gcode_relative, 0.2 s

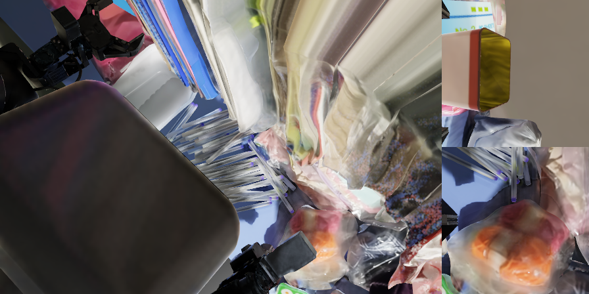R 154 -177 79, 39 -6 -92, -19 -98 -2, 0. L 312 387 116, 98 -8 -15, -9 -99 -6, 107. Camera 138 -60 929, 12 12 -98, 71 -71 0

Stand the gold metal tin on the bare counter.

T1 G91 G1 X9.7 Y-6.9 Z15.2 A-0.9 B-6.4 C5.0 S0.0
